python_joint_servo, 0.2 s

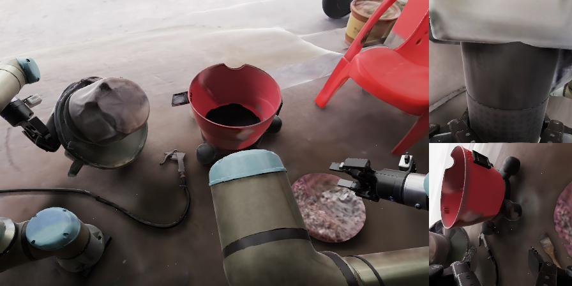R joints 31 -95 106 -60 -51 118, 404 -393 302, 28 76 -59, -7 -59 -80, 66. L joints 129 -87 109 -71 -116 -127, 224 503 213, -18 -71 -68, 2 -69 72, 73. Camera -73 -208 975, 55 21 -81, 36 -93 0
right.servo_j([0.534, -1.652, 1.851, -1.046, -0.896, 2.061])
right.gripper.move(0.066)
left.servo_j([2.251, -1.518, 1.895, -1.236, -2.021, -2.219])
left.gripper.move(0.073)

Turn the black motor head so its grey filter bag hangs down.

right.servo_j([0.547, -1.679, 1.874, -1.045, -0.880, 2.065])
left.servo_j([2.246, -1.478, 1.847, -1.208, -1.979, -2.165])
left.gripper.move(0.033)
